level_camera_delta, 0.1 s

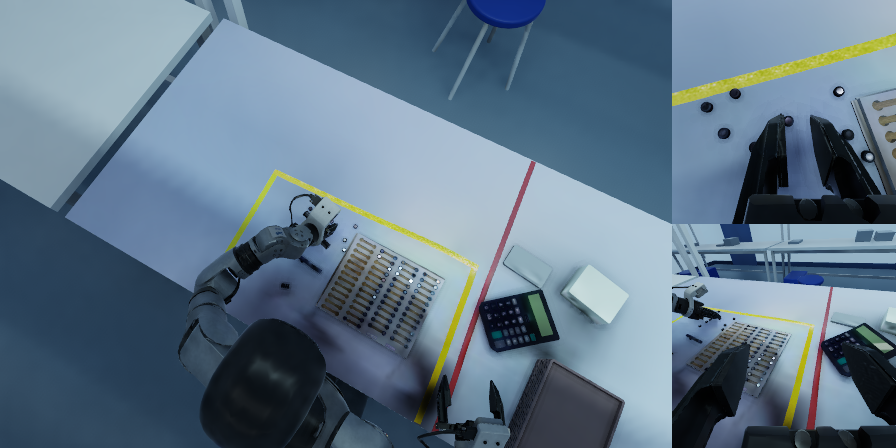R 239 767 -62, 9 25 96, 99 7 -11, 80. L -11 938 302, 47 72 50, 73 0 -68, 21. Camera 964, 0 95 30, 100 0 0

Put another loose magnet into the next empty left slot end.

R500500500 L494507505501497499501
